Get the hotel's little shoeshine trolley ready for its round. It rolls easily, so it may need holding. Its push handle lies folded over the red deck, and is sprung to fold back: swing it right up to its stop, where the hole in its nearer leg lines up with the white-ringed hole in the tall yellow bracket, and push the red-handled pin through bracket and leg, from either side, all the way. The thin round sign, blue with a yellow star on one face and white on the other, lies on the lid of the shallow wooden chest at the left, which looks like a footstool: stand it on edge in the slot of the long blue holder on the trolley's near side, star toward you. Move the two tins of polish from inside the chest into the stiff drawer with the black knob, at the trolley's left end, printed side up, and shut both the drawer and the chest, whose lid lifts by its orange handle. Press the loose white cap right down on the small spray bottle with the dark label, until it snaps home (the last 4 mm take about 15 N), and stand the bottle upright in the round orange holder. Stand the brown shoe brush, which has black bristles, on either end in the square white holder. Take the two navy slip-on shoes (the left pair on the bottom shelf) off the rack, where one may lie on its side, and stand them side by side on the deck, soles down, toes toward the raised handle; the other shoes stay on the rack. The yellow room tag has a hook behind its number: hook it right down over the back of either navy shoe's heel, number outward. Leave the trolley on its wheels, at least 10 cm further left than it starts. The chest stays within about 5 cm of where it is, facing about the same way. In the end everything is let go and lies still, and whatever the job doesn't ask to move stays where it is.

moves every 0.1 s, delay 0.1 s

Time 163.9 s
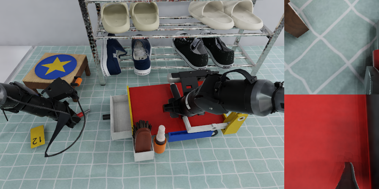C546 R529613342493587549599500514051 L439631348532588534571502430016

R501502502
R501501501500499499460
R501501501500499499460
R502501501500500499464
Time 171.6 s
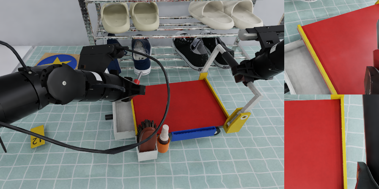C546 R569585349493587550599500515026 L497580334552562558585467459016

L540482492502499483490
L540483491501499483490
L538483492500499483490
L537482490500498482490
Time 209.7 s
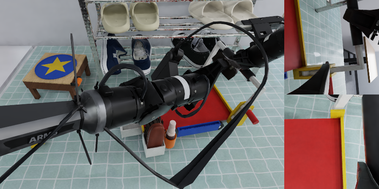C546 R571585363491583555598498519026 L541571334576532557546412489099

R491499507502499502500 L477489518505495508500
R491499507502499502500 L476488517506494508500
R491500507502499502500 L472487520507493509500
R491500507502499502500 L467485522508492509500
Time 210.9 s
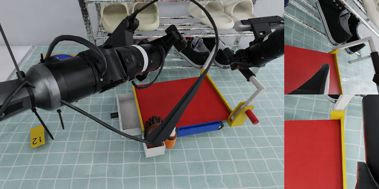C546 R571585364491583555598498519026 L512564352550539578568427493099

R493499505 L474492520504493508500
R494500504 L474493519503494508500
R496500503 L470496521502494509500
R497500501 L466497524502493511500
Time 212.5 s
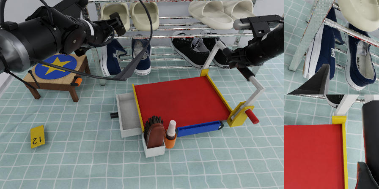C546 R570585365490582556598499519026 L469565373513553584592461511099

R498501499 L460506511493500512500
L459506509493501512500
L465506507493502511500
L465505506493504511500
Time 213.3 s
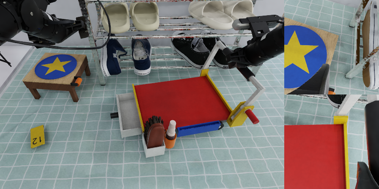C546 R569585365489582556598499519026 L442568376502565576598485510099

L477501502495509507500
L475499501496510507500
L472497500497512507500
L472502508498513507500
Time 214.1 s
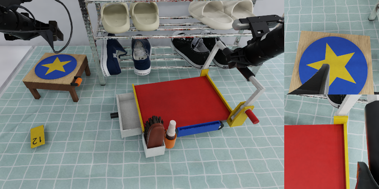C546 R569585365489582556598499519026 L421573384507570571600498491099

L498517525
L498518524
L497520526501501501500
L495526531
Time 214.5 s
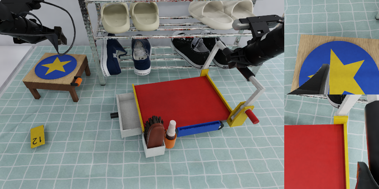C546 R569585365489582556598499519026 L420579390508571570600498490099

L496520525
L497519523
L497517522501501501500
L497516522
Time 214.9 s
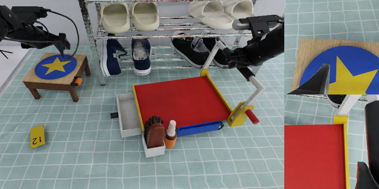C546 R569585365489582556598499519026 L418588397507572569600499490099

L497516519
L497513516
L498508512
L499505511
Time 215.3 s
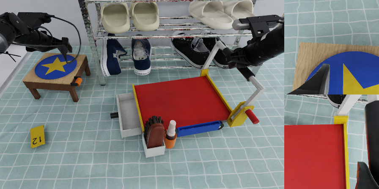C546 R569585365489582556598499519026 L417594402507572569600499490099

L500503510
L501504510
L501505509
L500505509
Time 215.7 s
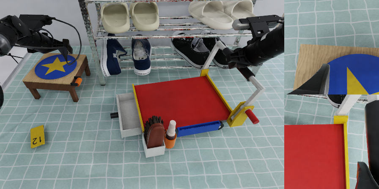C546 R569585365489582556598500519026 L416597403507572569600500490099

L500504509
L501501508
L502499506
L502497505
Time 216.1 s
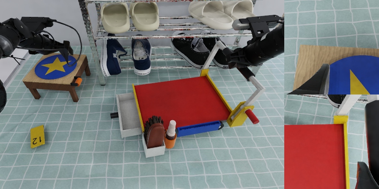C546 R569585365489582556598500519026 L416598404507572569600500490099

L502497505
L502497505
L502498505
L502498504
L503498504
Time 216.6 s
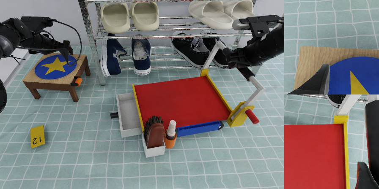C546 R569585365489582556598500519026 L416598405507572569600500490099

L503498504
L502498504
L503498504
L502498504
L502498504
L503498504
L503504512501500501500
L503511519
L503516519
L504520514
L507519508498502500500
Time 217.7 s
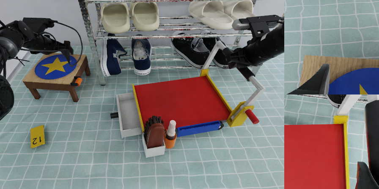C546 R569585365489582556598500519026 L414603410505571570600501492099

L508516504
L508515502498502500500
L508515501
L508518501498502500500
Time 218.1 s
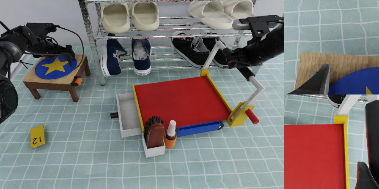C546 R569585365489582556598500519026 L414606410505572569600500492099

L509522500497502500500
L508523498496502500500
L508524497495502500500
L508524497495503500500
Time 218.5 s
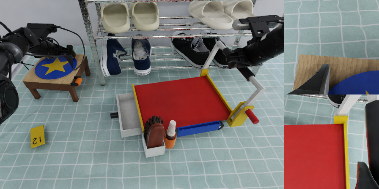C546 R569585365489582556598500519026 L414606411505571571600500492099

L507523496494503500500
L507523496494503500500
L507523496494503500500
L507524490493503500500
L506525485491503500500
L506526480490503501500
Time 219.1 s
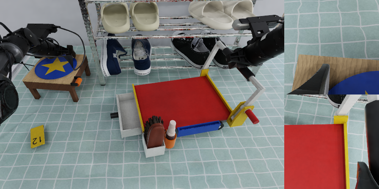C546 R569585365489582556598500519026 L414606410505571570600499493099

L506527477489504501500
L505528476488504501500
L505528476488504501500
L504528475487503500500
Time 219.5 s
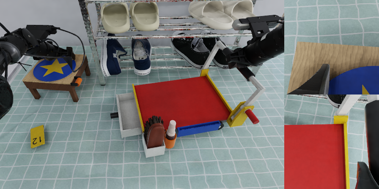C546 R569585365489582556598500519026 L415606406506573569600500492099

L503528473487503500500
L503527472487503500500
L502527471487503500500
L502528472486502500500
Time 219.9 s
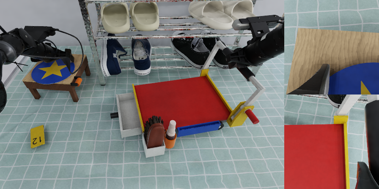C546 R569585365489582556598500519026 L415606401505575566600500491099

L502528472486502500500
L502528471486502500500
L501528470486503500500
L501528473487503500500
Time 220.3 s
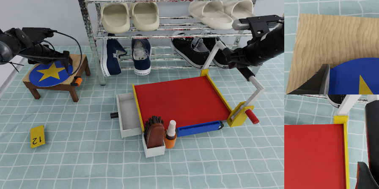C546 R569585365489582556598500519026 L414606397505577563600500492099

L502528476487503500500
L503528481488503500500
L503527483489503500500
L503527485489503500500
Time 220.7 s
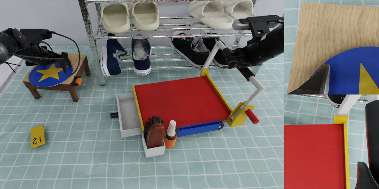C546 R569585365489582556598500519026 L414606394505578562600500492099

L504527485490503500500
L504527485490503500500
L503527486490503500500
L503519492492503500500
L503510498494503500500
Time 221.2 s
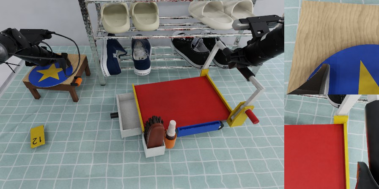C546 R569585365489582556598500519026 L414606394505579561600500492099

L504502502496503501500
L503494507498502501500
L503486505501501501500
L502478503503501500500
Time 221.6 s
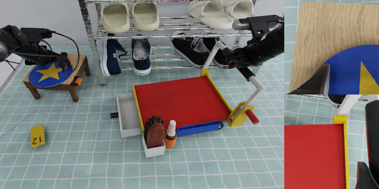C546 R569585365489582556598500519026 L414605394505580559600501490099

L503477500503501500500
L503476498503501500500
L503482499
L503488500
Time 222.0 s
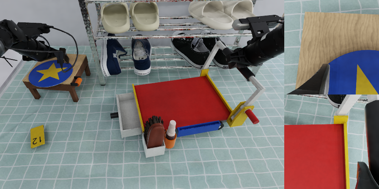C546 R569585365489582556598500519026 L414599394505579562599502490099

L504494500
L504496500
L504496500
L504496500
L504496500
L504496500
L503496500
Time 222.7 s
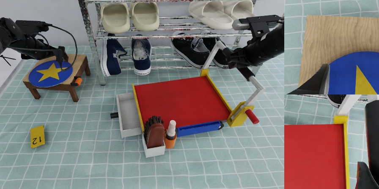C546 R569585365489582556598500519026 L414599394505579562599501490099

L503496501
L502496501
L502496502
L502497502
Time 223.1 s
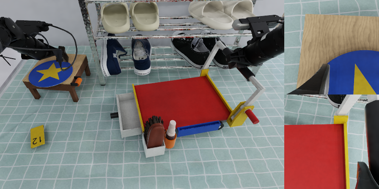C546 R569585365489582556598500519025 L414598394505579561599501490099

L501497502
L501497502
L501497502
L501497502
L501497501
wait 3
L490494492502493499480
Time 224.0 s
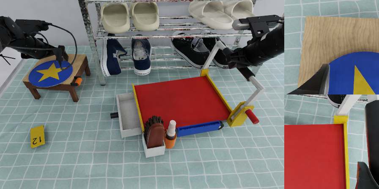C546 R569585365489582556598500519025 L414598394505579562599501490099

L479489482503485498480
L480490484503486499490
L471496487504483499500
L466503489505481499500
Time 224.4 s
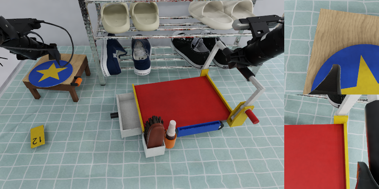C546 R569585365489582556598500519025 L409594389499577564600499503080

L461508490507477498500
L459509491508476498500
L459507491510477497500
L461506490511478496500
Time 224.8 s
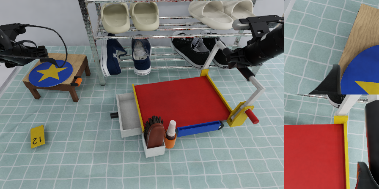C546 R569585365489582556598500519025 L398597385484572567596494529080

L464505488513480496500
L467504488515481495500
L472503487516483494500
L475502486517484492500
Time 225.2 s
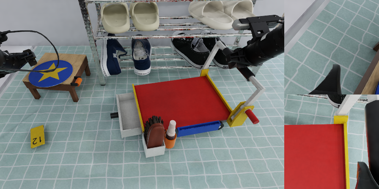C546 R569585365489582556598500519025 L387599381472564572586482548080

L482502485518487491500
L486502484518489490500
L493502484518491488500
L498501484519494485500
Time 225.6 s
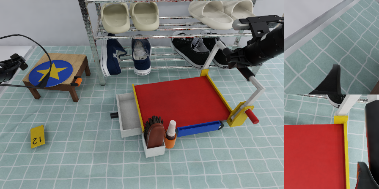C546 R569585365489582556598500519025 L382600375467553578574463557080

L505501484518497484500
L510502484517499482500
L516502484516501482500
L519503484515502480500
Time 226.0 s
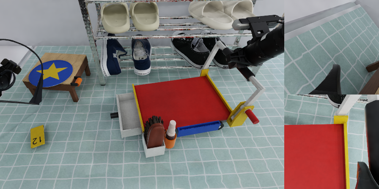C546 R569585365489582556598500519025 L383600369472543586561439551080

L523503483513503480500
L525503483512504479500
L528503482511505479500
L529503481510506478500
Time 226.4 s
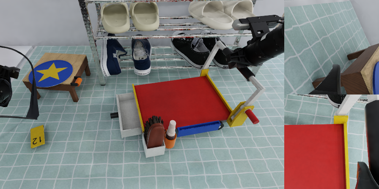C546 R569585365489582556598500519025 L390601363482536591544420540080

L531503481509507478500
L532502481508507478500
L533502480507507477500
L533501479506507477500
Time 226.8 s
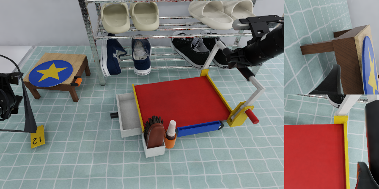C546 R569585365489582556598500519025 L399601357495530595524408530080

L524501485504506484500
L523500488504506486500
L522500489504506486500
L521501490503505488500
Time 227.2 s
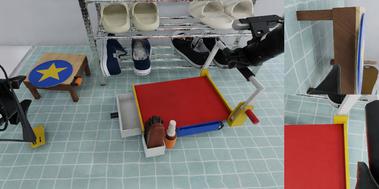C546 R569585365489582556598500519025 L405601353504525597508404525080

L517502497504504492500
L513503504505503495500
L510503507505503497500
L509506508504503498500
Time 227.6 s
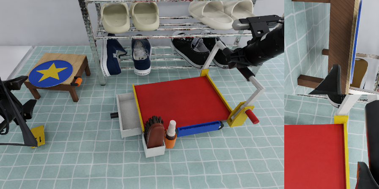C546 R569585365489582556598500519025 L408600354507520598502402520080

L507504506503502499500
L506503507503502500500
L505502508503502500500
L505502510504502501500
